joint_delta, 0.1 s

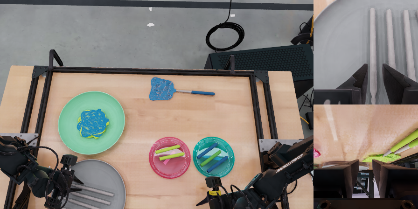R joints 43 83 22 15 22 23, -172 -182 60, -16 75 -64, -98 -21 1, 21. L joints -36 60 12 -4 -16 -17, -106 237 43, -14 -64 -75, -98 22 -1, 17. Camera -189 -28 1021, 37 0 -93, 2 -100 1

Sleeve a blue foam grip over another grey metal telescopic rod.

R296289399411286286499 L500500500500500500501
